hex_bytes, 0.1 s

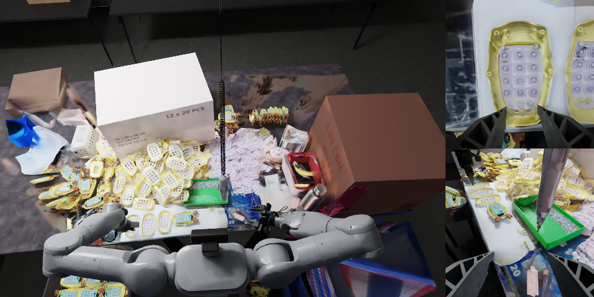R 123 1225 394, -79 50 34, 40 0 92, 55. L -480 1370 353, 1 100 0, 100 -1 6, 31. Camera 1407, 0 85 53, 100 0 0

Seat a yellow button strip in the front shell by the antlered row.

8008008008008008005378107F782880A8097FDB49
